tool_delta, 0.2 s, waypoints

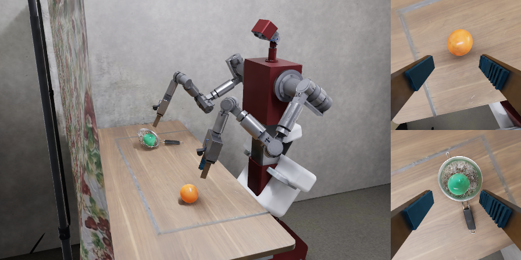R -224 685 2006, -43 90 2, 5 0 100, 73. L 31 694 1401, -31 95 -3, -9 0 100, 73. Camera 844, 0 34 94, 100 0 0

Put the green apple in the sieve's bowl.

done
